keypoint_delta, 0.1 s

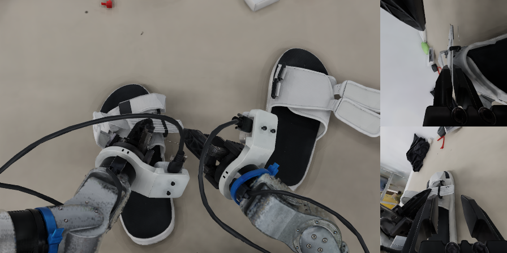R 10 574 269, -54 38 75, 69 71 14, 35. L -63 584 292, 26 46 85, -31 87 -38, 2. Camera 661, 0 89 45, 100 0 0

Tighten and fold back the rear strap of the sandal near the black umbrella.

R488501499524515514509517490 L500500500501496502499504498
